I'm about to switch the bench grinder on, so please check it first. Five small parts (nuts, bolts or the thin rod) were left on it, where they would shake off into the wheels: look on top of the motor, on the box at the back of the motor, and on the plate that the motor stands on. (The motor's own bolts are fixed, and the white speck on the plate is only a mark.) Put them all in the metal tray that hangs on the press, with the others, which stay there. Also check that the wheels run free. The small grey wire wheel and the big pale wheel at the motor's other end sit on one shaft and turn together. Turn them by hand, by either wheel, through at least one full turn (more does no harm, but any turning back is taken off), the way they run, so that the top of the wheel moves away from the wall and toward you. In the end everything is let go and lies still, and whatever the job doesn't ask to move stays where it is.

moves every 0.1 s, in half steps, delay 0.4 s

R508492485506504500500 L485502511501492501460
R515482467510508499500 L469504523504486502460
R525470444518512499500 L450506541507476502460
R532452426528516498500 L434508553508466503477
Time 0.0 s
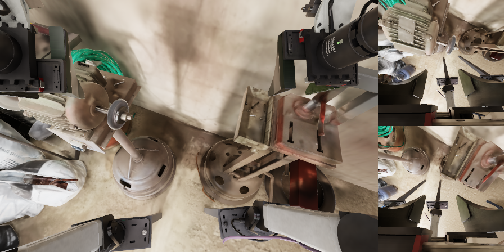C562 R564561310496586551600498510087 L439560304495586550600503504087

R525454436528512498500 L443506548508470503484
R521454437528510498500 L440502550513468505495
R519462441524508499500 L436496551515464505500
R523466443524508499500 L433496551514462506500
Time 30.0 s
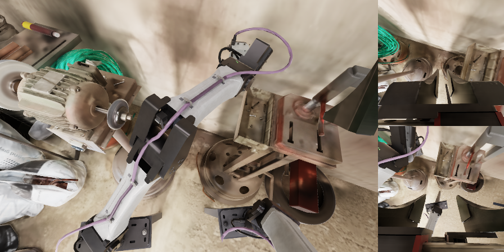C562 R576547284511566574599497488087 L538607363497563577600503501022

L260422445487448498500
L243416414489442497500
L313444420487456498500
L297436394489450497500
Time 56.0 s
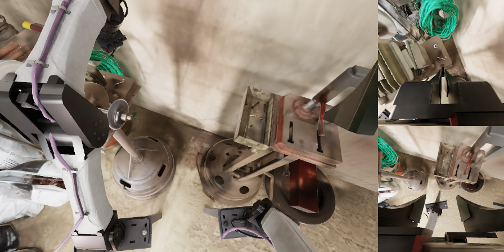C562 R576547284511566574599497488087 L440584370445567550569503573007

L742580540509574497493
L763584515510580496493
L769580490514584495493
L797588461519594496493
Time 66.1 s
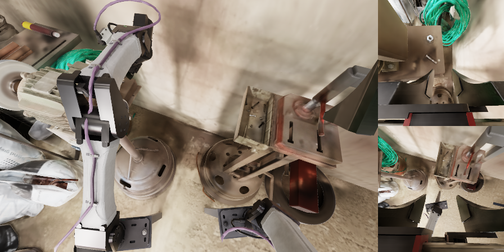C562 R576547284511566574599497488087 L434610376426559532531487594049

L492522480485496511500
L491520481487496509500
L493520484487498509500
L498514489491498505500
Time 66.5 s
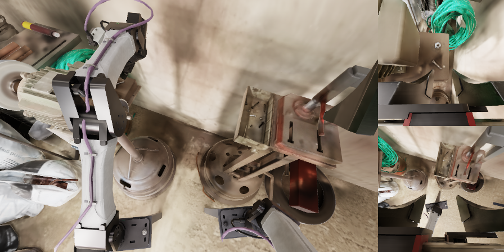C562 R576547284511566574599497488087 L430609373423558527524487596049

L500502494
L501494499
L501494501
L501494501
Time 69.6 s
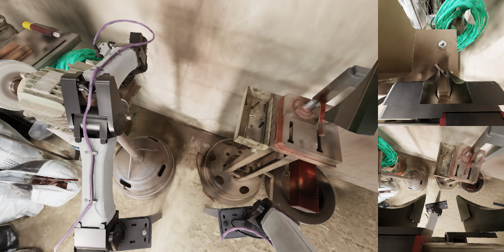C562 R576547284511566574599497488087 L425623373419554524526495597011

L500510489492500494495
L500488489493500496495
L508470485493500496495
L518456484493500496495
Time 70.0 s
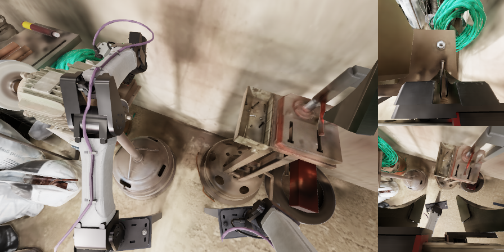C562 R576547284511566574599497488087 L425623374419554525525494597005

L529436481494500500495
L539420486
L533432491
L529450493
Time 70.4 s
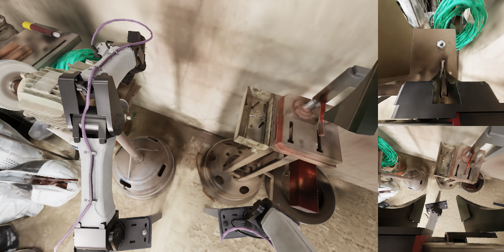C562 R576547284511566574599497488087 L425623373421557524526495596005

L523464495
L516466499504498504495
L514464503507498504495
L514464506507498504495
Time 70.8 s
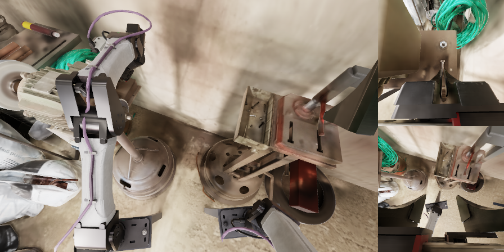C562 R576547284511566574599497488087 L427617371422559522525498597005

L511470503507500504495
L507480502504500504495
L500488497503498506495
L494488497503498506495
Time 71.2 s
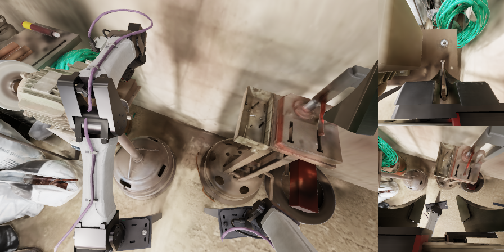C562 R576547284511566574599497488087 L428616371422559521525498597005

L492490497
L494492497
L499490501
L500484506
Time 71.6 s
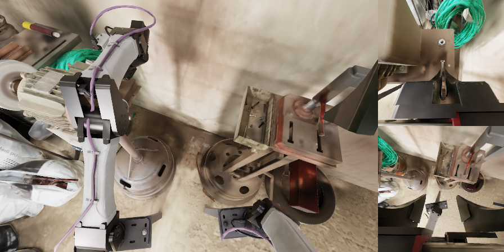C562 R576547284511566574599497488087 L430614371422558523525497597005

L500482506
L500484506
L500484503
L501484504
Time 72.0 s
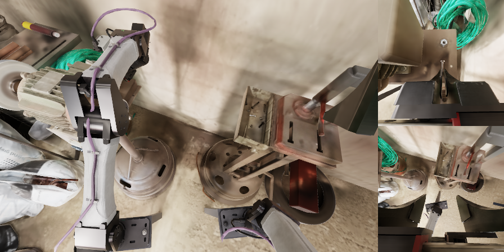C562 R576547284511566574599497488087 L429615370421557521525499597005

L500484503
L500488503
L500494503
L513502505499504499495
L552510512493518496495
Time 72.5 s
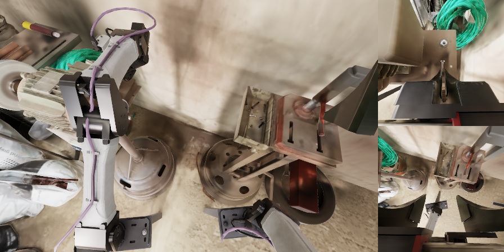C562 R576547284511566574599497488087 L429614370421557521525498597005

L614518522489536491495
L688528532482562487495
L759538532477584481495
L702534523481568482495
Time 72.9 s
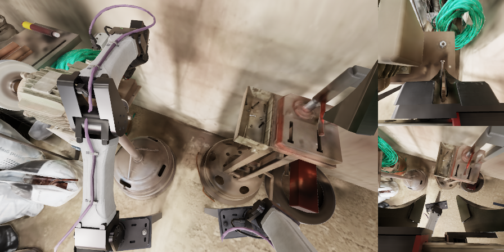C562 R576547284511566574599497488087 L430613370421557522525497597005

L725538509478578482495
L755548489474594483495
L814550462471618486495
L755546465478596488495
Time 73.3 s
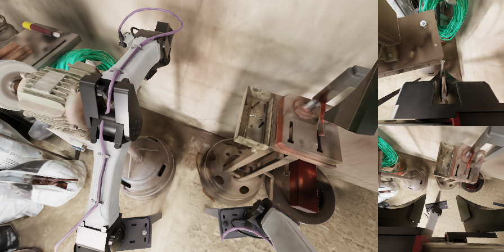C562 R576547284511566574599497488087 L464614375434562543556502583005

L778546435478606491495
L782546407480614494495
L698544433483586497495
L726544402486598497495
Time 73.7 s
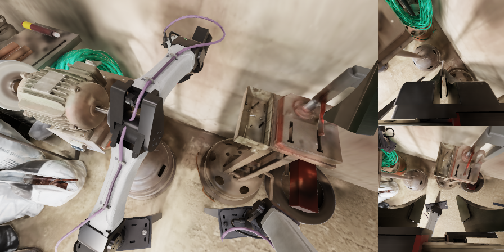C562 R576547284511566574599497488087 L497617372458569559584505554005

L737544373489606497495
L677546406489582497495
L681548386492586497495
L666548381493582498495
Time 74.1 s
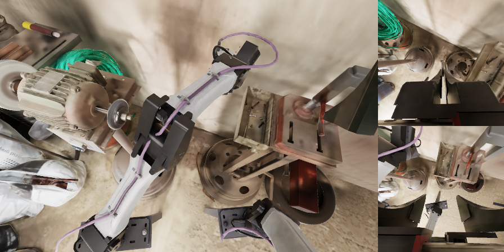C562 R576547284511566574599497488087 L537617358491574567600506507005

L650550388494578497495
L618552409494562497495
L577554445493542498495
L540556479492524500495
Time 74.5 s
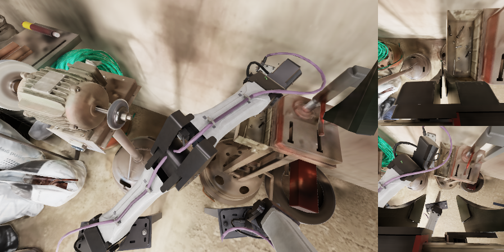C562 R576547284511566574599497488087 L567617339519575564594506465005

L518560499492514500495
L515558505492510500495
L515558505492508500495
L513560505490508501495
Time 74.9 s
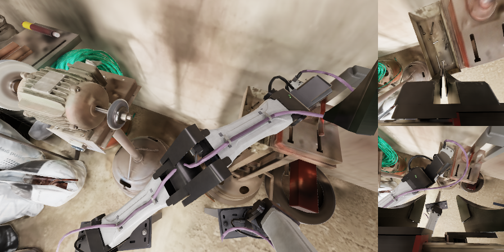C562 R576547284511566574599497488087 L583616325536574557581505442005

L511554503492506500495
L508534503494504500495
L508508500
L507494499
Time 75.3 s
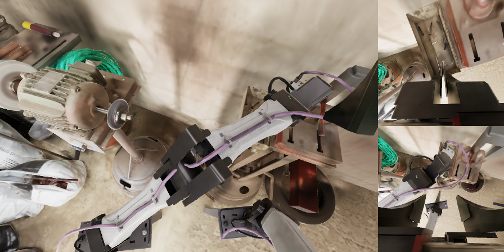C562 R576547284511566574599497488087 L584617325537574556580505440005

L506492500
L503496500
hold
hold
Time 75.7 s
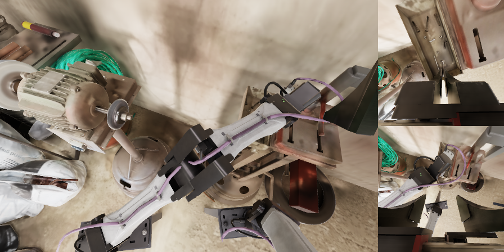C562 R576547284511566574599497488087 L585624325538576552578504438005

L499504499
L499504499
L499504499
L499504496
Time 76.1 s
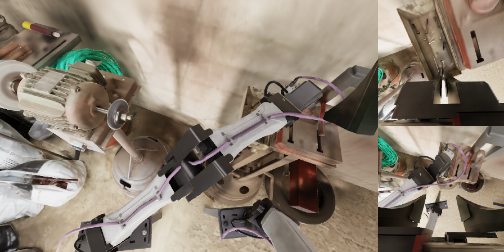C562 R576547284511566574599497488087 L585623325539576553578503438005

L500504497
L500502497
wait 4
L497516500
L497532500
L500560503
L503584506
L505574509
L509582513
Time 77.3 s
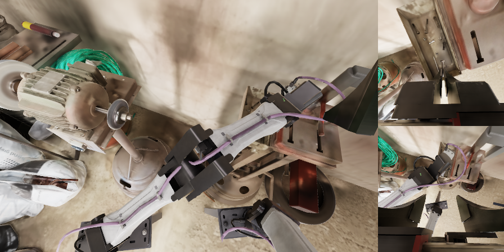C562 R576547284511566574599497488087 L585623325539576553578503438005

L512584519
L511566517
L508554517
L509534519
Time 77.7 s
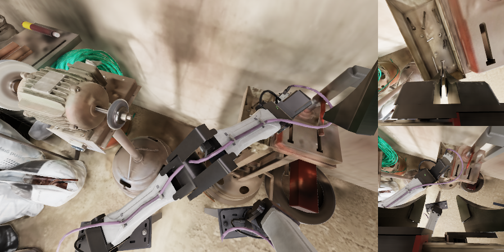C562 R576547284511566574599497488087 L586633326538577552578504438005

L513520523504500493495
L513518526504500493495
L511514523503500494495
L505512520
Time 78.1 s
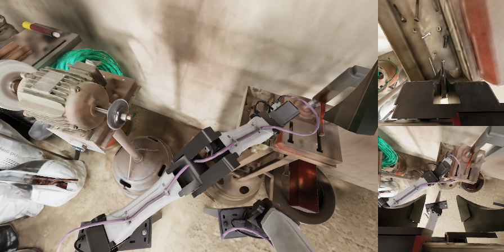C562 R576547284511566574599497488087 L586646326536578551578504438005

L502506517503500497514
L502500514503500497512
L502496514504500496510
L501496513
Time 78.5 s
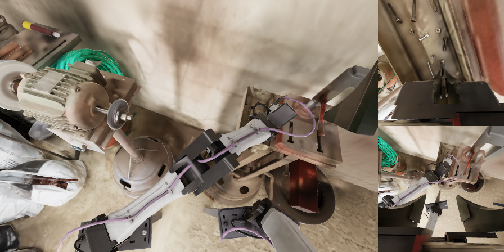C562 R576547284511566574599497488087 L588650328537577551578504438005

L500498511
L497500508
L496488507
L493474504
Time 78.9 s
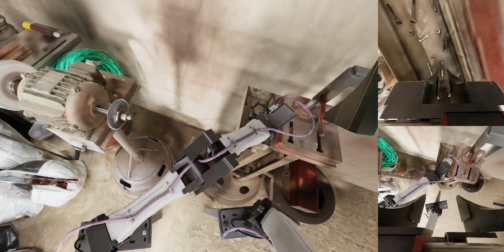C562 R576547284511566574599497488087 L589650328538576552578504437016

L489452497
L485432490
L472390482499498501525
L465340480501496499525
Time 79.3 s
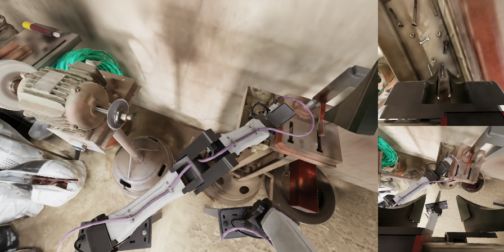C562 R576547284511566574599497488087 L589650329539575553578503438016

L478342488504498493516
L475346493504496493500
L463372496502494496500
L459420491497494503500
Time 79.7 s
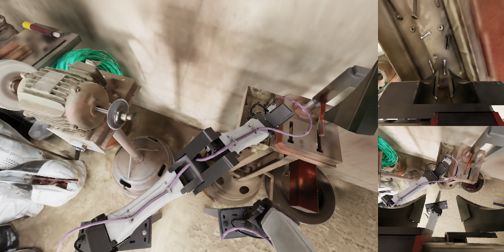C562 R576547284511566574599497488087 L585649328536578551578505438033

L465446489496496504500
L478456491
L483460488
L486458488
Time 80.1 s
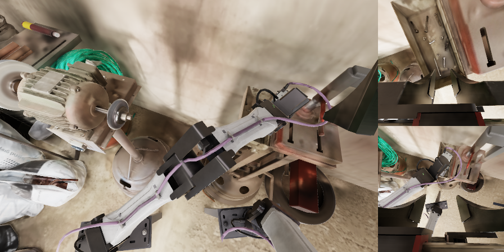C562 R576547284511566574599497488087 L584630328539575554579503438041

L488456490
L490456493
L496464496
L500480497
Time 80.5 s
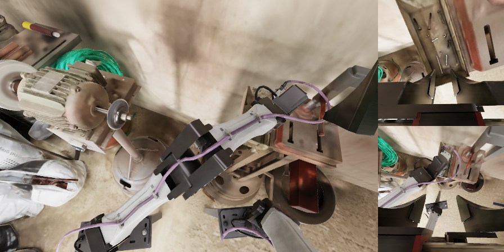C562 R576547284511566574599497488087 L582629328537576553579504439041

hold
L499512499
L500512497
L501512499
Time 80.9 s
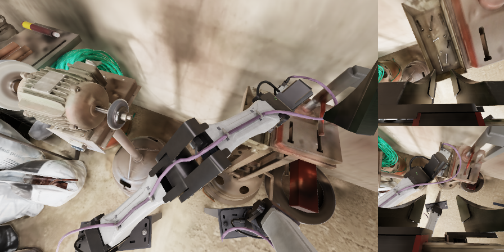C562 R576547284511566574599497488087 L580622327538575554579503439041

L503510500
L501510499
L503510500
L501510501
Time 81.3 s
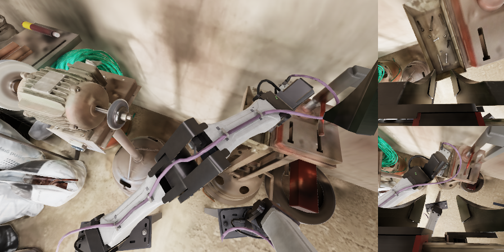C562 R576547284511566574599497488087 L580622327538576553579504439041

L501510501
L501510501
L490510515500494500500
L454510556501476501500
L397510615506450503500
L322510679510418505500
L346510649510430507500
L299510665514414509500
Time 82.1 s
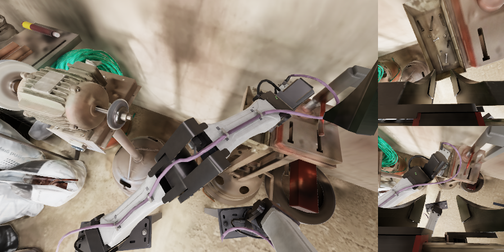C562 R576547284511566574599497488087 L580622327538576553580503440041

L246508671517396512500
L307508622514418509500
L238504632519400512500
L174496623523382516500
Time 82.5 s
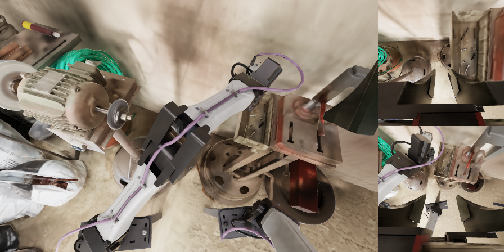C562 R576547284511566574599497488087 L557622351518574565595504469041

L251496585519408515500
L200492569525396518500
L169486538527390524500
L256490517522416521500
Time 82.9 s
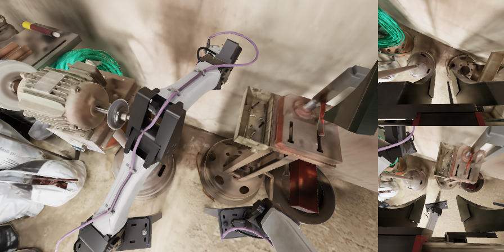C562 R576547284511566574599497488087 L520621373484569571599507516041

L230488495523410525500
L229482473523410528500
L233476457523410531500
L263476448520420530500
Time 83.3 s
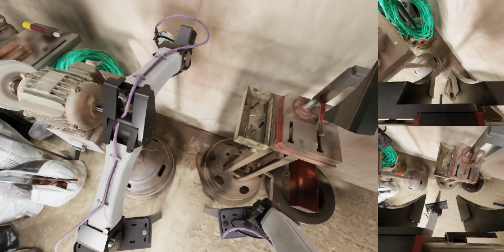C562 R576547284511566574599497488087 L472617385446559560577506564041

L331482450513440526500
L416492466505466520500
L478498482499484514500
L503504492495494513500
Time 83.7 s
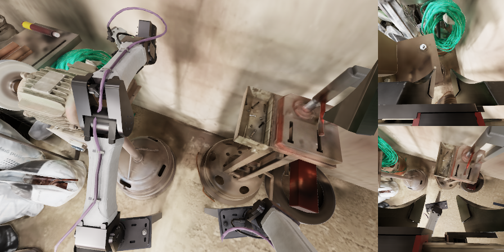C562 R576547284511566574599497488087 L430614383419547536541501591041

L504506493494496511500
L502508493493496510500
L500510492491496508500
L502508493493498507500
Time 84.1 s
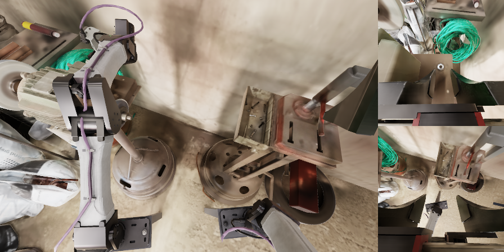C562 R576547284511566574599497488087 L413611378411540522523497597041

L502506493496498504500
L500500494
L499502496
L497502497
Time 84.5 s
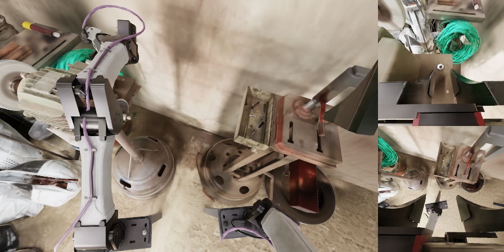C562 R576547284511566574599497488087 L413611378410538521522498598041

hold
L499504499
L499504499
hold
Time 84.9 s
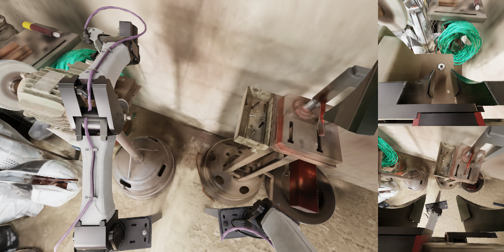C562 R576547284511566574599497488087 L413611377409537520521500598041

hold
hold
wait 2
L491516503497500500500
L484532504496500498500
